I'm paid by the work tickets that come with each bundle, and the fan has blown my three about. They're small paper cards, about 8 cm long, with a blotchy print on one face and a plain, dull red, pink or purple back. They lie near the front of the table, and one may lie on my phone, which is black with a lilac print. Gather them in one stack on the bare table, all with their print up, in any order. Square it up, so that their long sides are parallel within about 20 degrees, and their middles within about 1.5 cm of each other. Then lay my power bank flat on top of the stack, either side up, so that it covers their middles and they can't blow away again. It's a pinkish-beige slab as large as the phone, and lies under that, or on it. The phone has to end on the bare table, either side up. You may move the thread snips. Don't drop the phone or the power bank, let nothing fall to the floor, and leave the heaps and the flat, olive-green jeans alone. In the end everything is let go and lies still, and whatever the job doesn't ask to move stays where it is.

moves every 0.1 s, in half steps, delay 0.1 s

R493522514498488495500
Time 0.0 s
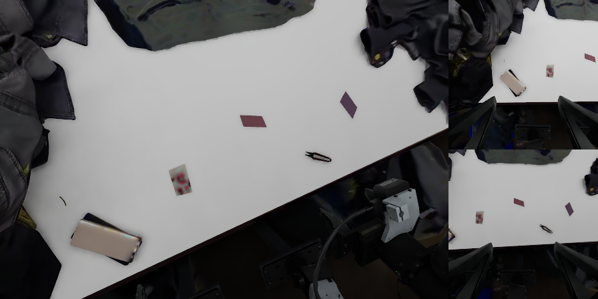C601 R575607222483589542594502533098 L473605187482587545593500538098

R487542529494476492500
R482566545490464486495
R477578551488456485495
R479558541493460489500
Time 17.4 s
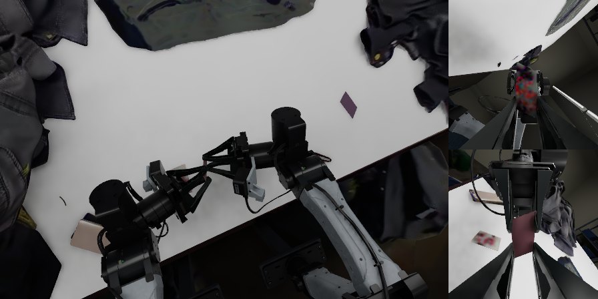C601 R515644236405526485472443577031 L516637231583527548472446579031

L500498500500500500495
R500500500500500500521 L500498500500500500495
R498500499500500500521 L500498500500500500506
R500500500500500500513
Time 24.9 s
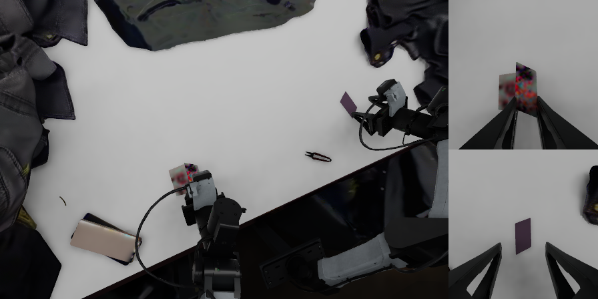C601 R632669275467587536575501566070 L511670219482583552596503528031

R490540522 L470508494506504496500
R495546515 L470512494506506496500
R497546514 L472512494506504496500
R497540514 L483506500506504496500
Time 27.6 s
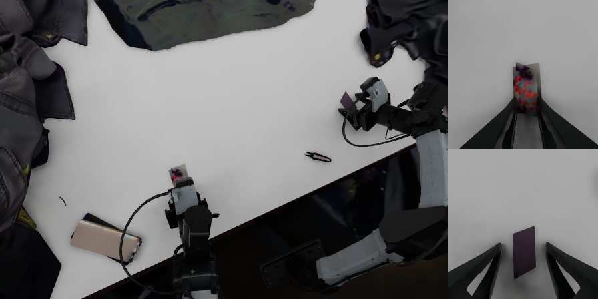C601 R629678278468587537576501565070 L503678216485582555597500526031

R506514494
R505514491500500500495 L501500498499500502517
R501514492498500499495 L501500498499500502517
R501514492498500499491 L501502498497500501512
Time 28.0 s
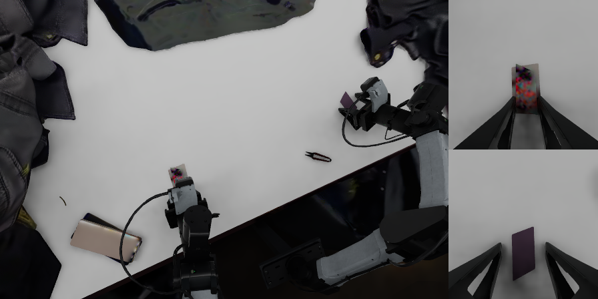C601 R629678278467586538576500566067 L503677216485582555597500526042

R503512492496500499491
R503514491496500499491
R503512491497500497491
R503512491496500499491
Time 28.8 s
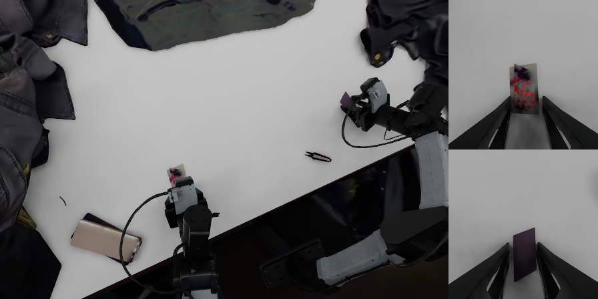C601 R628678278466586539575500566042 L503678216485583555597500526048

R505512493496500499491
R504512495496500499491
R504510495496500499491
R504510495496500499491
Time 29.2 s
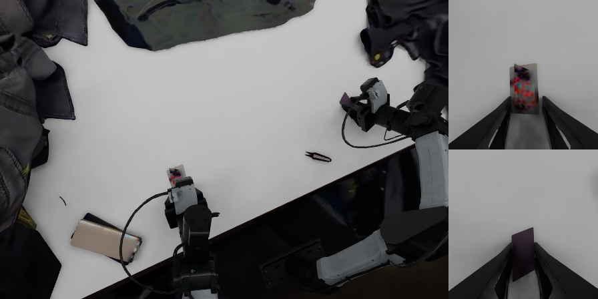C601 R628678278466586539575500566034 L503678216485583554597501526048

R504510495496500499495
R504510495496500499495
R502484494496500499495
R500456494496500499506
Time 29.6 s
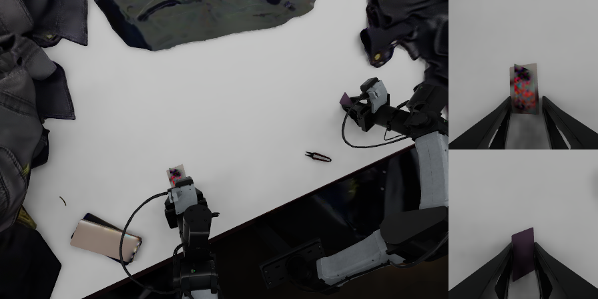C601 R628678278466586538575500566034 L503678216485583554597501526048

R479428486493502502500 L501474498
R455402484492504506500 L501448498
R433394485486510514500 L502420505502498494500
R421388484481516519500 L505394517505496491500
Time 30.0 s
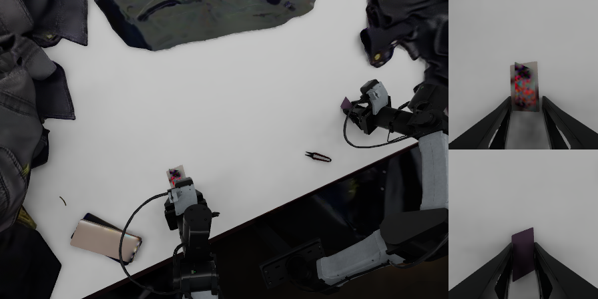C601 R628677274468590530576506564034 L503676214484585551597502526048

R433394497489516517500 L505406523508496490500
R426402493486520521500 L507434515504494478500
R417410483481524523500 L509464503496490464500
R428414487486520521500 L506476500496490464500
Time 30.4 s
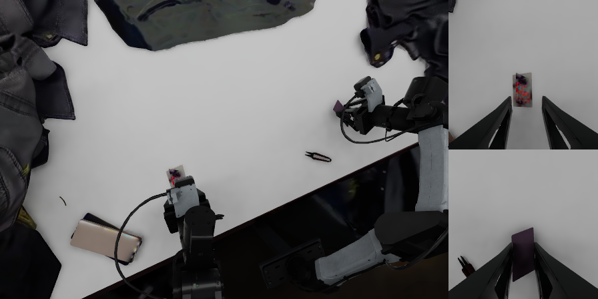C601 R618672271464592518579520558034 L503665217487585551596498528048

R419414488486522521500 L509472510497488461500
R411412487486522522500 L515474512497488456500
R420414491491522520500 L515476512497490461500
R412410490489522524500 L515472512498488457506
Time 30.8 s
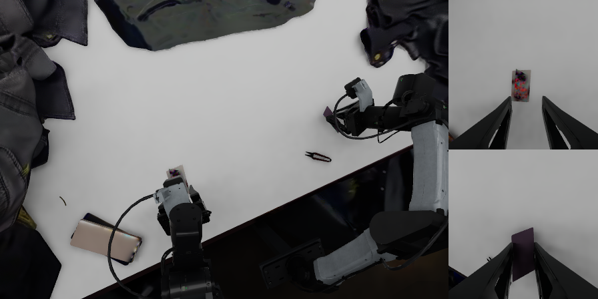C601 R608671266460591507582533546034 L503663217497589545592485535048

R405410487487526525500 L517470512497488454506
R413414488489524526500 L514472514500488460500
R404416485486524527500 L514470515498488457500
R399418479483526530500 L517468512497488454500
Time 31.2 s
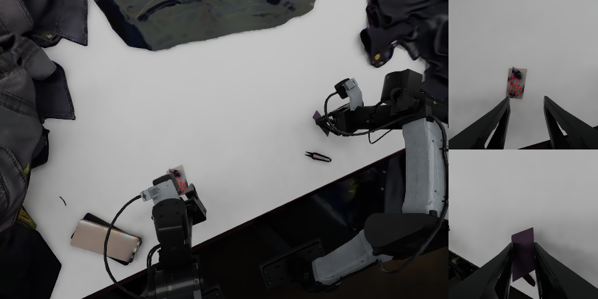C601 R598668264456590499584542534034 L504661217510590542586471543054

R411420483485524529500 L514468514500488460500
R405418481483524530500 L515466516500488458500
R399418481480526531500 L518464515497488454500
R409420482485524529500 L515466516500490460500
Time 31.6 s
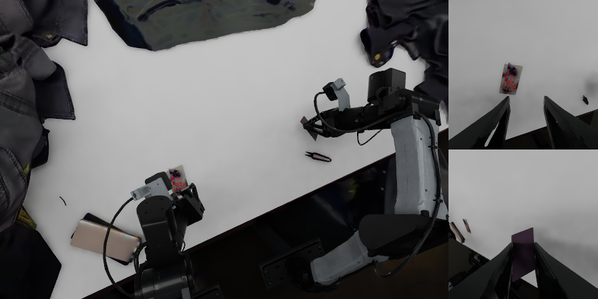C601 R588666260449586491583551520034 L504659218522589539576459550054

R401420479483526530500 L514462515498488457506
R399416479480528531500 L517460512497488454506
R410416485485526529500 L516462514498488457500
R404416483483526530500 L515462516498488457500
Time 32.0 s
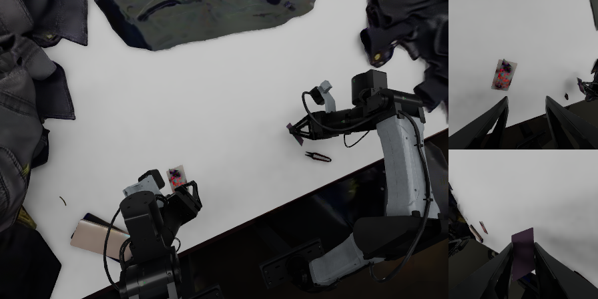C601 R576664255442580484581559504034 L505656219535586537564449557059

R399416481480528531500 L516460514498488453500
R411418483483526530500 L514460515500488458500
R404416483480526531500 L514458515499488455500
R402416484480528533500 L516456514498486453500
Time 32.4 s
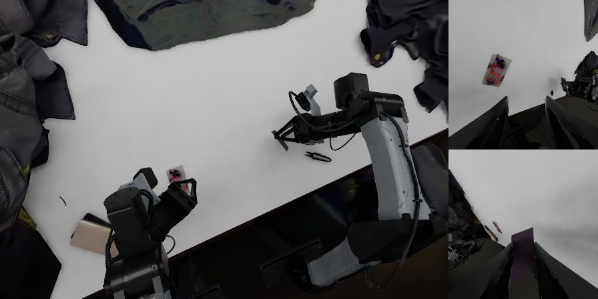C601 R565662251435573478576564488034 L506653221547580536550442564059

R413418488485526531500 L514458515500488458500
R407416488483528530500 L514458515498488457506
R402416490482530532500 L514456515498486453506
R413418494487526531500 L514458515498488457500
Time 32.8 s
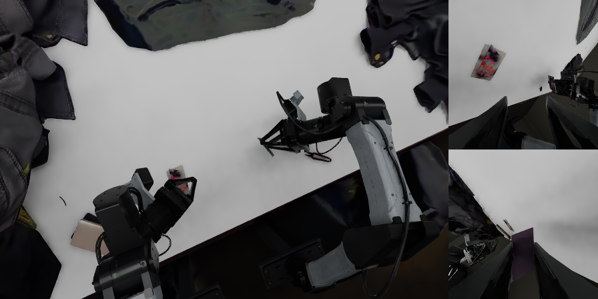C601 R554660246429565474570565470034 L507651222558573537535437570063

R407418492484526533500 L512458515499488455500
R403416493483528534500 L514454515498486453500
R415418495486526533500 L511456517500488458500
R408414495485528535500 L509456516499486455500
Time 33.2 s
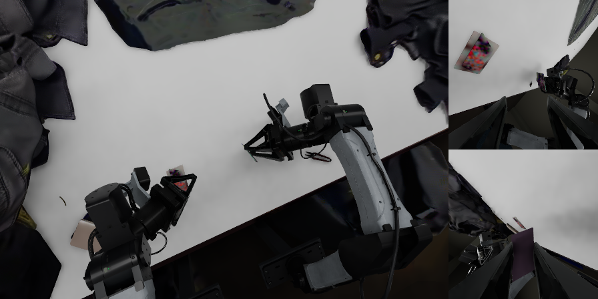C601 R543659242422557473562563454034 L508648223567564538519436574065

R404412495483528536500 L509454516498486453500
R414414497485526535500 L507458515501488456500
R410410497485524537500 L509458516500486451506
R407408499482526538500 L511456517499484449506
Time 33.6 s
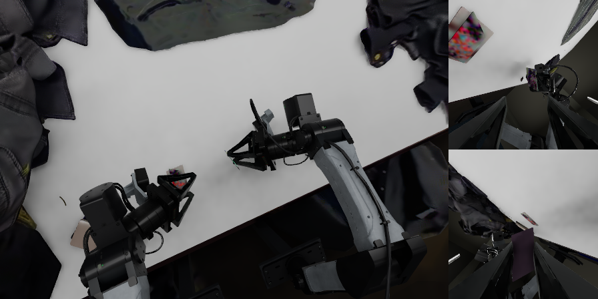C601 R531657238416548475552559439034 L509645224574553540502438578066

R427412503490520535500 L509464512499488455500
R432410505494516534500 L509464512498488453500
R437408509496514535500 L508460513497486448500
R447412505497510533500 L519460518499488455500
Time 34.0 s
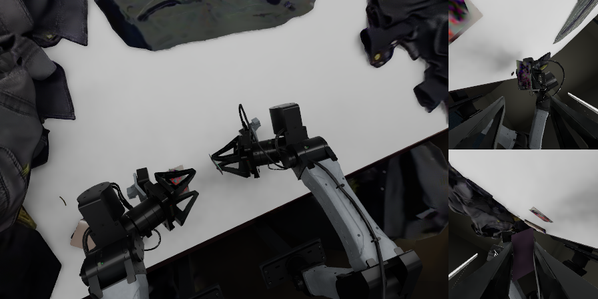C601 R522656236411541480542554427034 L510643226580541544485442580070

R456412505502506530500 L524454521503494467500
R462412505506502530500 L527442527511498481500
R470414502507500528500 L530438523515502486500
R475416498508498526500 L530442517514504490500
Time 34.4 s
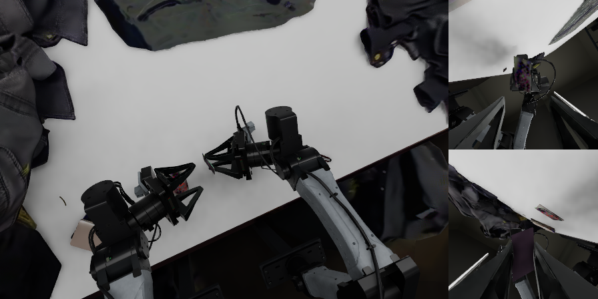C601 R517655236408537484534550420034 L512643229581534548472450582070

R476416496510496525500 L528450510513504492500
R479418493513494524500 L525456507513504492500
R479418493513492524500 L526460505513504494500
R480420491513492524500 L524464504513504494500
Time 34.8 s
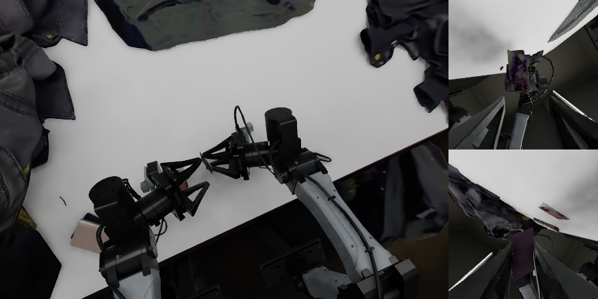C601 R516654237407535486531549418034 L515641232582532548471450582070

R483420489513492524500 L520464503514504497500
R483422488513492522500 L515466499514502497500
R484420490513490522500 L511466498513502498500
R486420491513490522500 L510466497513502498500
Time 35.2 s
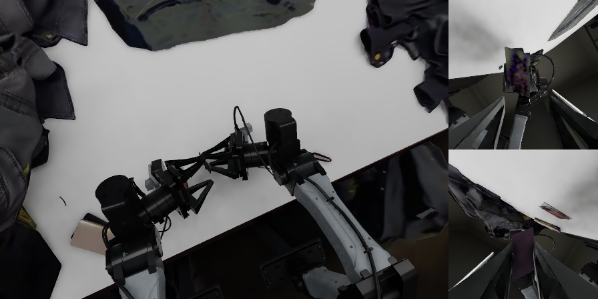C601 R515654237407534486530548418034 L517641233582531548471450582070

R486422491513490522500 L508464496513504498500
R486422491513490522500 L508464496513504498500
R488428492514490520500 L508466494513504498500
R492448493510492514500 L508468494511504498500
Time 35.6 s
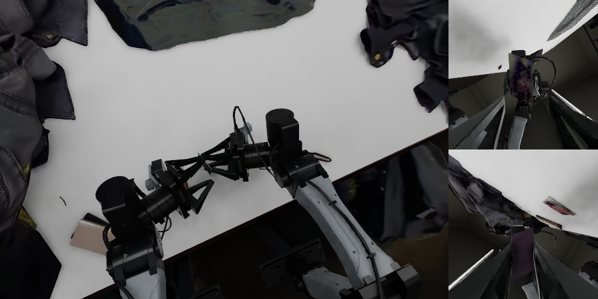C601 R514650236406531486529552420034 L517640233582530549470449581070

R494472498506496508500 L508478496507504498500
R497490501 L505490498503504497500
R499496502 L503498499
hold
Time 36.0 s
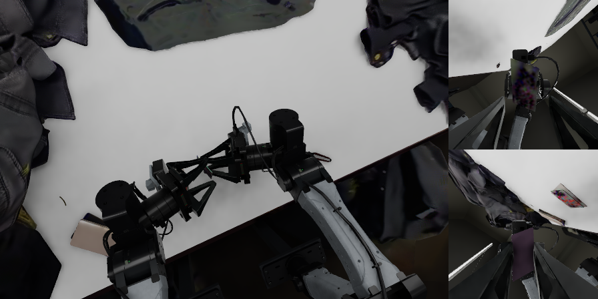C601 R513645236405526484528556422034 L518637232582528549471446579070

hold
hold
hold
hold
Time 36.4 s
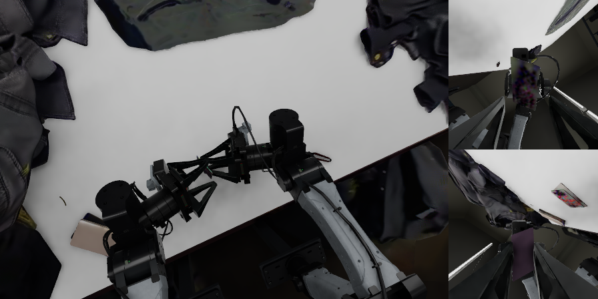C601 R513644236405526484528556422034 L518637232583527549471446579070

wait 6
L499502502500500500495
L499502502500500500495
L500502500500500500491
L500502500500500500491
L500500500500500500491
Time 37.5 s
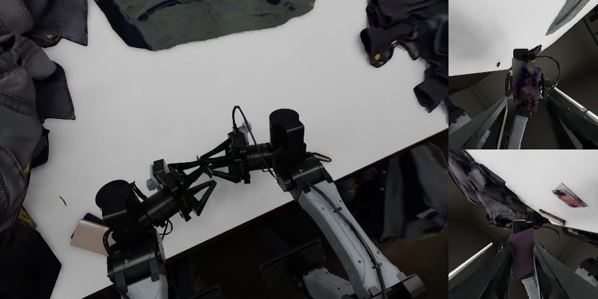C601 R513644236405526484528556422034 L518637232583527549471446579061

L500500500500500500491
L500500500500500500491
L500500500500500500491
L500500500500500500491
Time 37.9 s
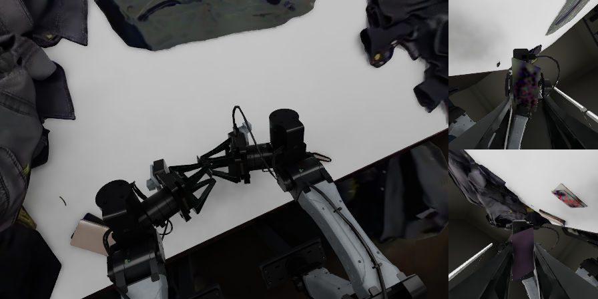C601 R513644236405526485528556422034 L518637232583527549471446579048

L500500500500500500491
L500500500500500500491
L500500500500500500491
L499500502502500501491
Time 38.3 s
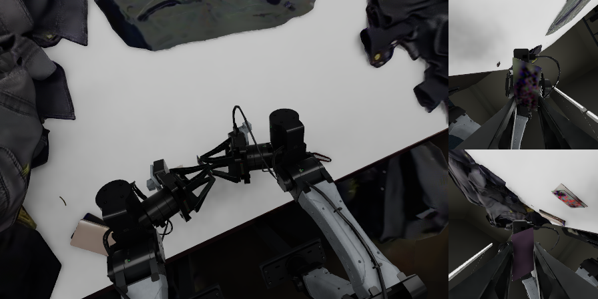C601 R513644236405526485528556422034 L518637232583527549471446579035

L499500502502500501491
L499500502502500501495
L499500502502500501495
R499502497499498502521 L499500502502500501495
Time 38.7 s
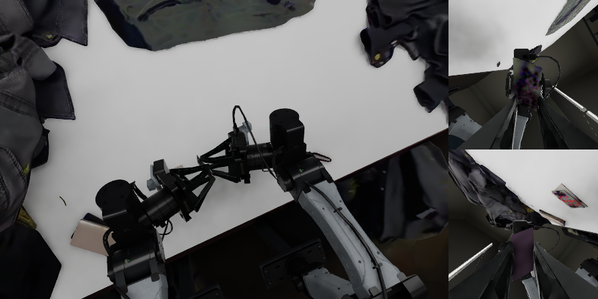C601 R513644236405526485528556422034 L518637232583527548471446579034

R499502497499498502521 L499500502502500501506
R501502498499498502513
hold
hold
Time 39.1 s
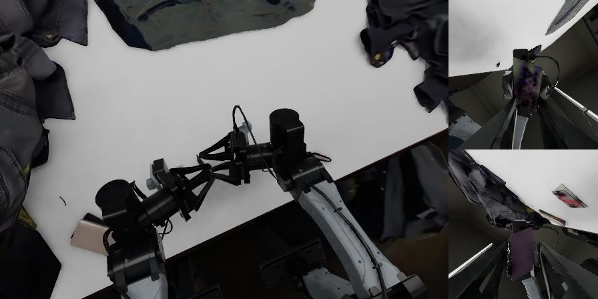C601 R513644236405526485528556422054 L518637232583527549471445579034

hold
R515504505 L484510486
R533508516 L467520473
R556510527 L470528470499508510500
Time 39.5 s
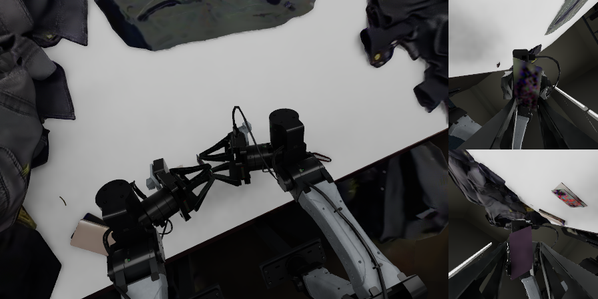C601 R514644236405526484529557423054 L517637232583527549472444578034

R575518533 L476532472499514521500
R579526524492500497500 L492526476499524532500
R573526509491498497500 L499528472498528540500
R560522498490496499500 L501534467497528544500
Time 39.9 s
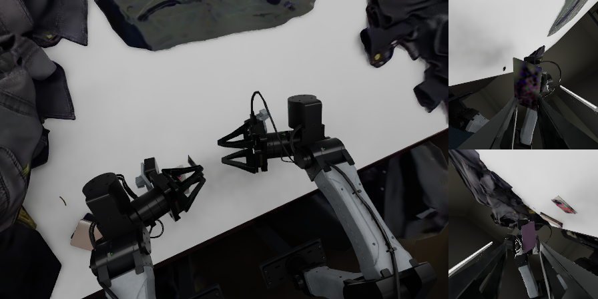C601 R525643244404526487527560425054 L513639231583534544483439577034

R551518495489496500500 L503542461495530545500
R538518490487496500500 L506544460492530546500
R527516489487496500500 L506542464491532548500
R517514489487498500500 L504542465493532549500
